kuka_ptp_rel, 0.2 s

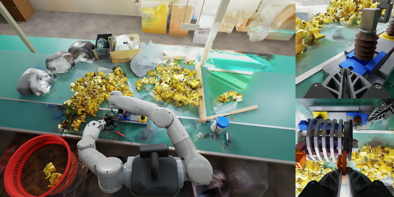R joints 16 -114 -25 -45 -1 -12 75, 521 163 293, 46 -15 -87, 17 98 -7, 8. L joints 41 -46 2 -37 -73 -29 -48, 530 256 36, 55 -74 -39, -80 -60 0, 0. Camera -119 31 1310, 54 -2 -84, -5 -100 -1

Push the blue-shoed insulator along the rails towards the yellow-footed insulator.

R: PTP_REL {A1 0.05, A2 -0.01, A3 0.04, A4 0.00, A5 0.03, A6 0.00, A7 0.02}
R: GRIP(0.0)
L: PTP_REL {A1 -0.07, A2 0.17, A3 0.04, A4 -0.38, A5 0.07, A6 0.11, A7 0.18}
